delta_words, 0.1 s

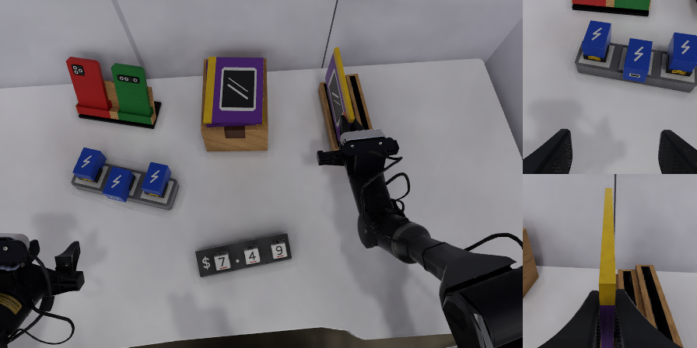R 162 682 378, -14 19 97, 99 0 14, 8. L -321 633 128, 2 70 71, 100 1 -3, 57. Camera 799, 0 93 37, 100 0 0

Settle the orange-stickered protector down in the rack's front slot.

R right 1 down 5 near 2 tipaway 0 close 8 L right 0 open 1
